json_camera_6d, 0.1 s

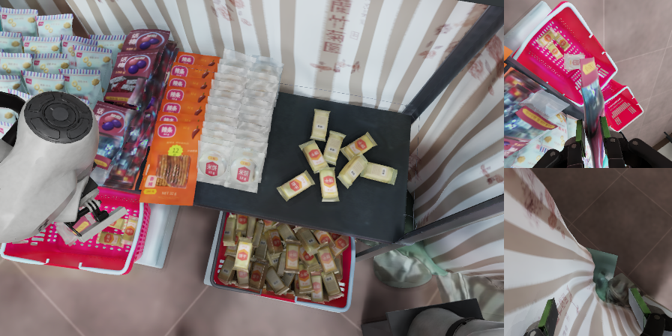R 557 -96 570, -7 -13 99, 98 -18 5, 88. L -363 49 701, -44 31 84, -60 60 -53, 23. Camera 1320, 0 -33 -94
{"right": {"position": [0.557, -0.096, 0.570], "rotation": [-0.173, -0.974, -0.145, 0.982, -0.182, 0.050], "gripper": 0.088}, "left": {"position": [-0.363, 0.049, 0.701], "rotation": [0.667, 0.741, 0.076, -0.601, 0.595, -0.533], "gripper": 0.023}}

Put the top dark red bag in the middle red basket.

{"right": {"position": [0.557, -0.096, 0.570], "rotation": [-0.173, -0.974, -0.145, 0.982, -0.182, 0.050], "gripper": 0.088}, "left": {"position": [-0.396, 0.086, 0.726], "rotation": [0.826, 0.558, 0.082, -0.475, 0.766, -0.433], "gripper": 0.000}}
